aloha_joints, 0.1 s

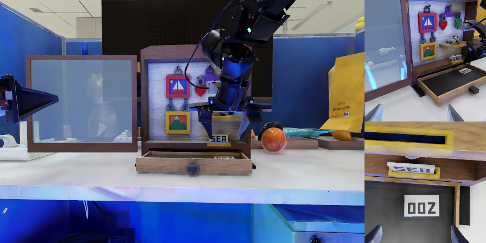R joints 27 115 88 -27 14 21, 484 -114 76, 59 1 -81, 1 -100 -1, 60. L joints 1 92 10 87 38 -1, 333 206 148, 81 -59 6, -59 -81 1, 55. Camera -39 -17 124, 100 0 -3, 0 -100 0
[0.017, 1.604, 0.176, 1.521, 0.661, -0.021, 0.63, 0.468, 2.012, 1.532, -0.467, 0.251, 0.368, 0.68]

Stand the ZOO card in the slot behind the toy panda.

[0.017, 1.604, 0.176, 1.521, 0.661, -0.021, 0.64, 0.467, 2.016, 1.529, -0.472, 0.248, 0.370, 0.67]
